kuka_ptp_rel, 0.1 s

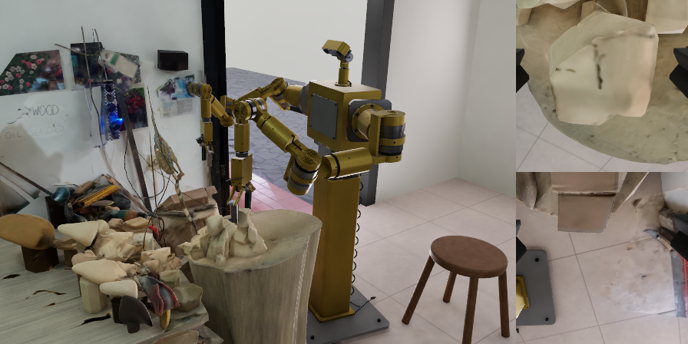R joints -47 40 86 -100 58 134 28, 437 -459 86, 3 1 -100, 2 -100 -1, 91. L joints 2 70 -30 -69 -75 118 -16, 506 326 153, 2 1 -100, -69 -73 -2, 91. Camera 939 1677 841, -32 -88 -34, -94 34 0

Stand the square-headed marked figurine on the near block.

L: PTP_REL {A1 0.34, A2 -0.22, A3 -0.03, A4 -0.35, A5 0.07, A6 -0.12, A7 0.21}
L: GRIP(50.2)
